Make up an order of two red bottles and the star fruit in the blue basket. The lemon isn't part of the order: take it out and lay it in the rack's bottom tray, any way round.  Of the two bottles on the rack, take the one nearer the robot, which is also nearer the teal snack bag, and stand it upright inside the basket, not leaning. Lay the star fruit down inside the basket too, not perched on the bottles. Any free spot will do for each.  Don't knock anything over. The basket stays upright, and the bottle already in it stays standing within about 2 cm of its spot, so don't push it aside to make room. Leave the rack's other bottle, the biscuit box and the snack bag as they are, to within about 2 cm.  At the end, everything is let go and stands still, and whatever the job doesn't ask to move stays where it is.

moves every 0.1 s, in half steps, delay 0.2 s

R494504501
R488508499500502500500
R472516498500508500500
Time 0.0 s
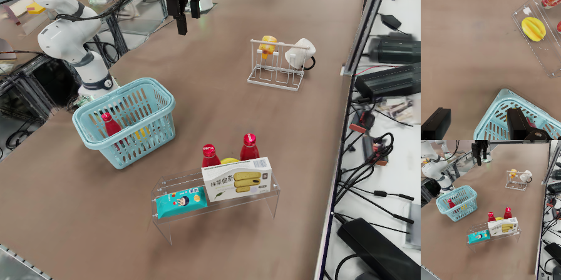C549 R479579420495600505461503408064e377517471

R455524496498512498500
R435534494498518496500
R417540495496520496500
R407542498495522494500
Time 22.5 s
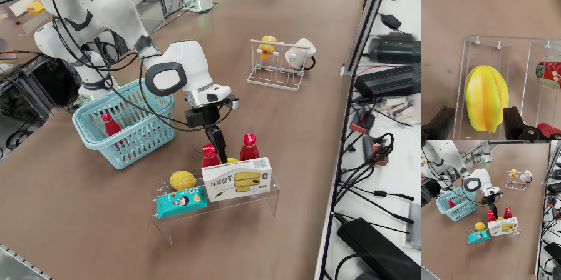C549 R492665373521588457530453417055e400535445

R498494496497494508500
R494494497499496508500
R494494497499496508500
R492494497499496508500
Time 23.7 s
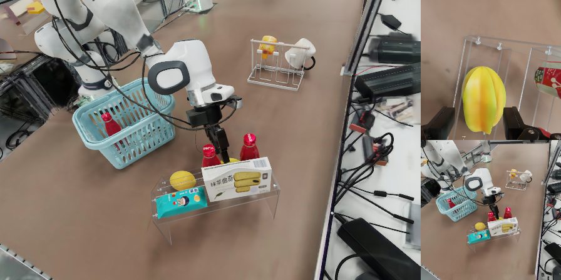C549 R493665372518588457535453419055e401535444

R496496504
R496498502
R496498502
R496500504
R496500504
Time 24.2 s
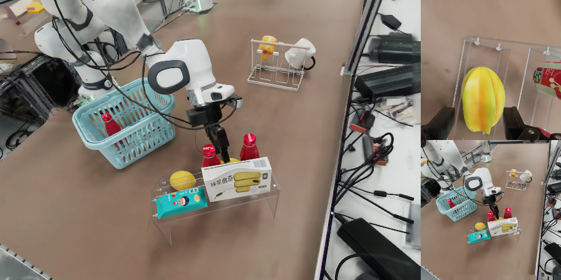C549 R493665372518588456535453419055e400535445

R496500502
hold
hold
hold
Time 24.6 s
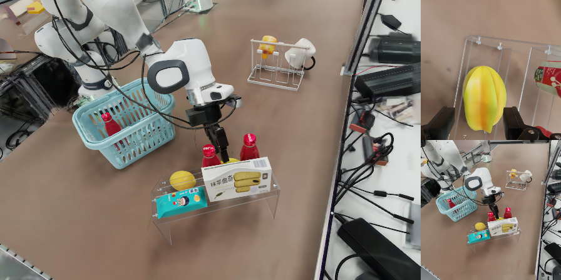C549 R492665372518588457535453419055e400535445

hold
R503514492
R505526486
R506536479
R510546475
R516546473
R524544472
R528536473
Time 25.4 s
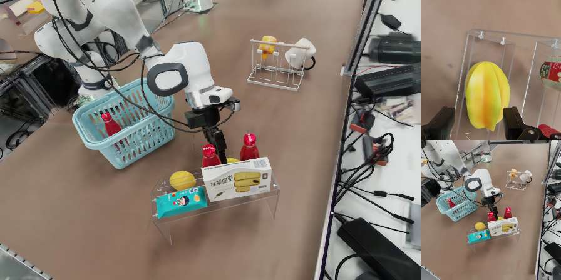C549 R490668371516589457535454418055e401536444

R528532477
R526528482497498494500
R527528484497498494500
R525526486499498494500
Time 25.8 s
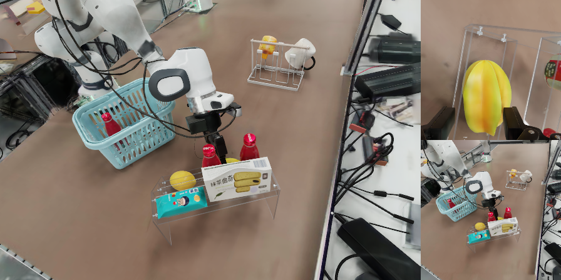C549 R491670369516589457535454418055e403538442

R525526488499498494500
R523524488499498494500
R523524490499498494500
R523524490499498494500
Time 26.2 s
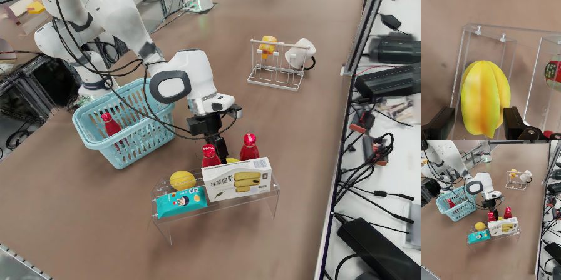C549 R491671368516589457535454418055e403539442

R521522490499498494500
R519520492
R514514497
R500500500500500500500
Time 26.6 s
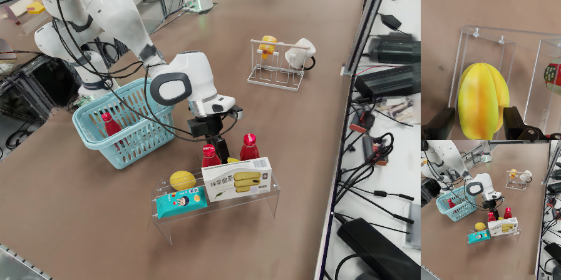C549 R493672368518589457535453419056e404540441

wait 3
R504500502
R510500501500500498500
R510502501
R510504499
R510506499
R508506497
R508506497
R508508497
R508508497
R508508497
R508508495
R508508495
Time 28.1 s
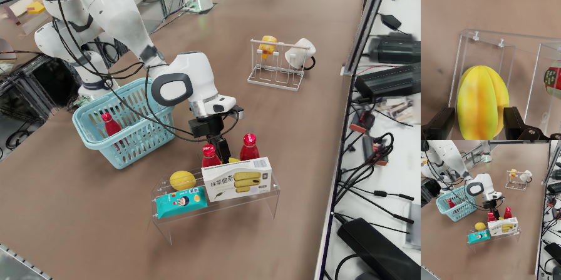C549 R493672368518588457535453419056e404540441

R506506495
R506506495
R504504498500500500479
R504502498500500500479
R504502498500500500481
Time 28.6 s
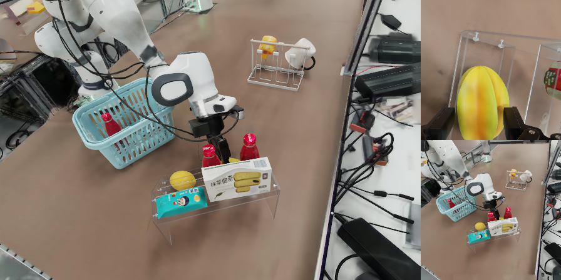C549 R494672368518588457535453419054e404540441

R496498502500500500484
R496498502500500500460
R496498502500500500460
R496498502500500500460
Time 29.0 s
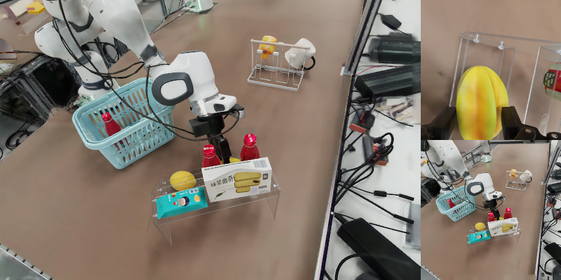C549 R494672368518588457535453419051e404540441

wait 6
R496496502
R496492502
R496484504
R495476507
R491462513
R487448517
R471424531502494500490
R452406546504488502490
R419388565507480505490
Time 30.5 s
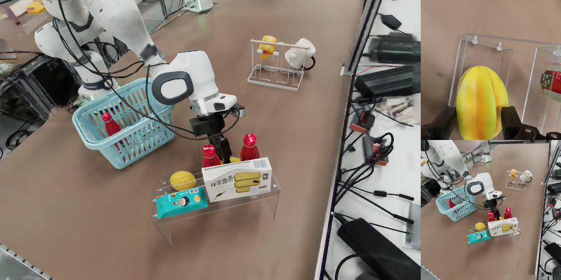C549 R495669369520588457535452419051e402538442

R395376581508472505490
R404402575507478505490
R393400580507476507490
R387398586507472509490
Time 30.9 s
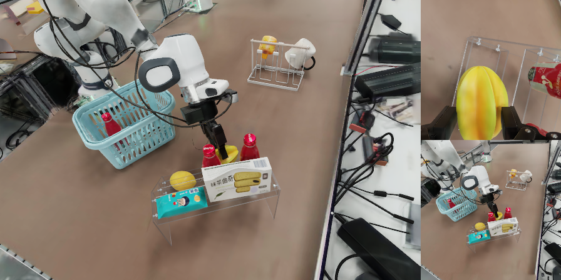C549 R489656374524589462541455421050e393530447

R408420572505476508490
R398412573503474508490
R389406580503472510490
R377396589503466510490
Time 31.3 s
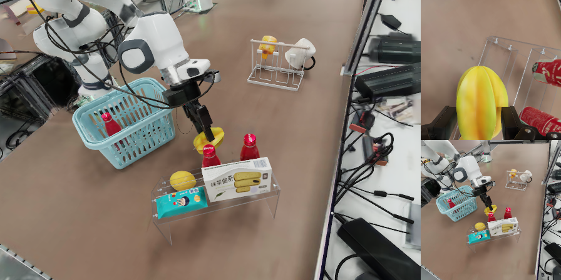C549 R480645382526591468550459424050e381521459

R392416574501474510490
R389412582501472512490
R385414588503470512490
R380406597505466512490
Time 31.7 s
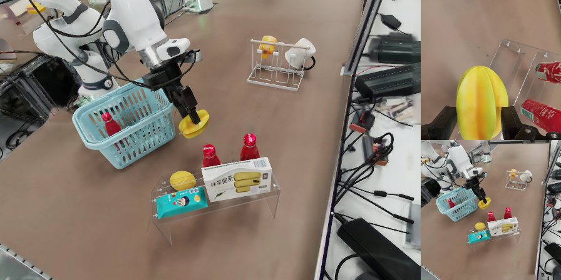C549 R469632389528592473559461430050e370517474

R403428581505474508490
R407442580505474506490
R409460582507472505490
R403482587509468507490
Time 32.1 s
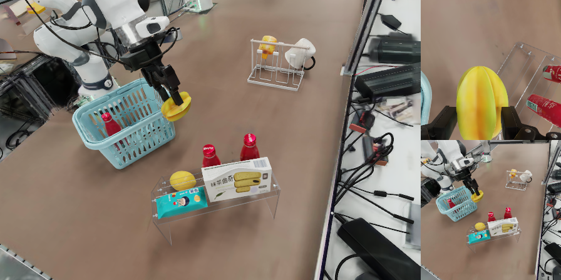C549 R458620396527593477569464437050e358516488

R397496589511464507490
R398504593511462507490
R402512593511462507490
R406518593508460505490
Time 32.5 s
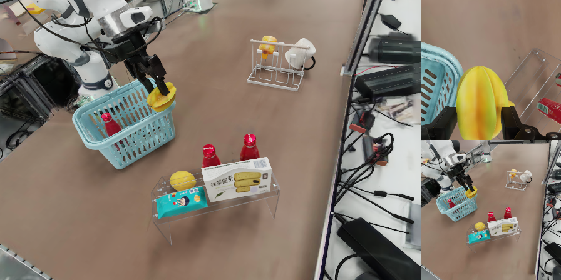C549 R446619404525595484578470446050e347518495

R417532584508460505490
R426546575508460505490
R437568564507460507490
R445582557507458509490
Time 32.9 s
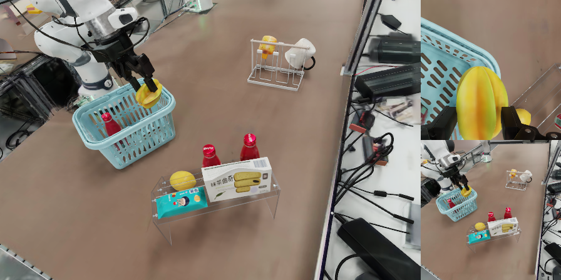C549 R435622412524597492587475458050e339521499

R450590549507458509490
R459592540505462508490
R465596533505464506490
R476594526502470504490
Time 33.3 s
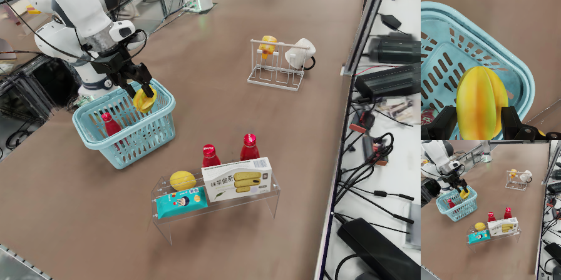C549 R429634417520598499594480472050e337521497

R484588523502478504490
R490576519502484502490
R491564517502486502490
R493552517502488500490
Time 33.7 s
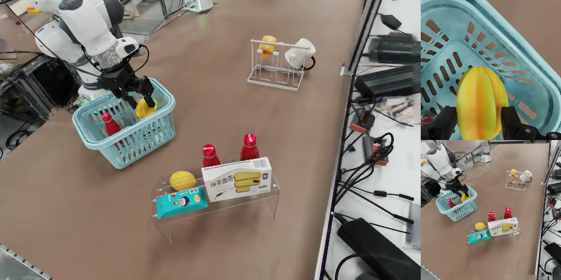C549 R427646418518598501597483481050e341519491

R493538517502490500490
R494530519502490498490
R496526518502492498490
R496524518502492498490
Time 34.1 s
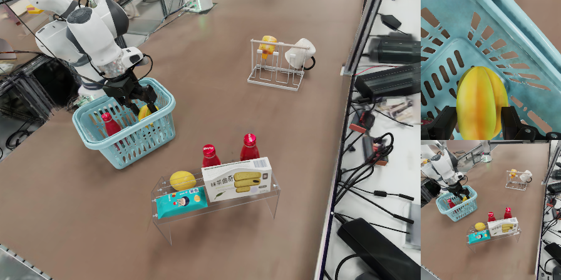C549 R426653418516599502597484483050e346517485

R496524520502494498490
R496524520502494496490
R494520521502494496490
R494516521504494496490
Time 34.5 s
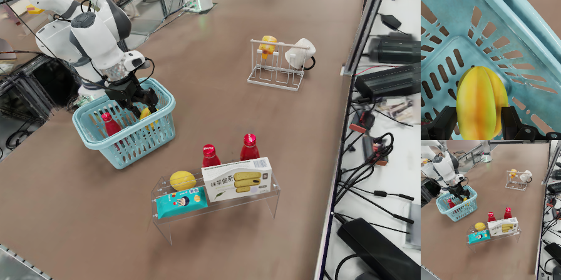C549 R427656418516599501597485483050e348516483

R494512521504494496490
R496508520504494496490
R496504520504494496490
R496502520504494496490
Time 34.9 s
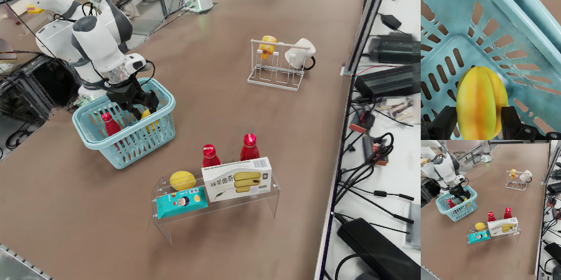C549 R426658418516599501597485483050e350516481

R496502520504494496490
R496502520502494496490
R496500518502494498490
R495498514
